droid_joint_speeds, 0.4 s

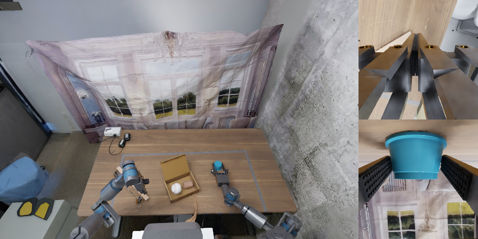R joints 132 -53 -152 -87 -13 46 -103, 645 -361 25, 93 -5 -37, 5 100 -2, 66. L joints -128 -92 138 -114 -39 130 2, 391 170 169, 2 -10 -99, -96 -26 0, 0. Camera -67 -7 1304, 69 -4 -72, -5 -100 1

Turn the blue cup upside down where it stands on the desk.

[-0.10, 0.00, 0.14, -0.04, 0.00, 0.00, -0.11, 0.08, 0.00, 0.00, 0.00, 0.00, 0.00, 0.00, 0.00, 1.00]
